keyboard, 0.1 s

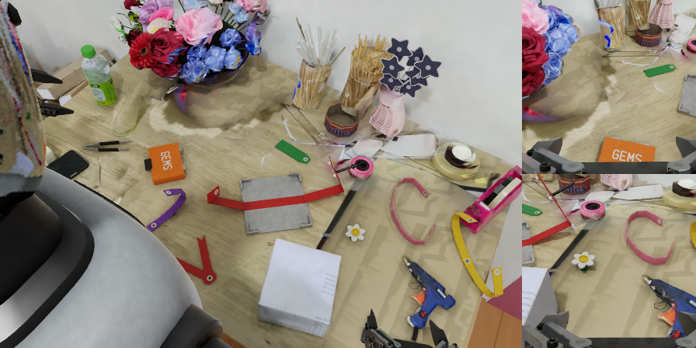R 239 699 211, 14 58 80, 98 1 -18, 96. L -390 563 606, 71 59 37, 48 -3 -88, 102. Camera 848, 0 81 59, 100 0 0

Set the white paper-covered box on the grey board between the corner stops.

R> a3 f1 s1 q1 x7 L> d4 f2 s2 e1 x7
